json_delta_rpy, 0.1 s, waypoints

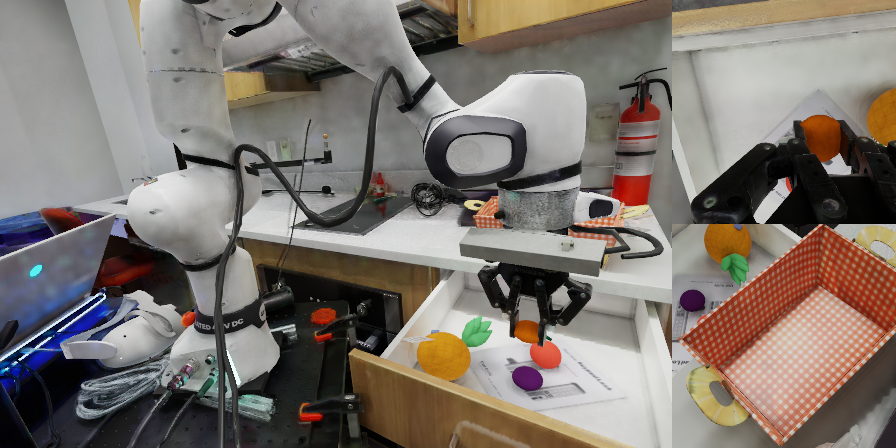R 487 -102 211, 0 0 -100, -80 60 0, 32. Camera 275 -532 527, -10 95 -28, 99 7 -12

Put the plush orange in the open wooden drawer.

{"arm": {"position": {"x": -0.9, "y": -3.0, "z": -62.5}, "rotation": {"roll": 0.3, "pitch": -0.2, "yaw": 1.4}, "grip": 0.00}}
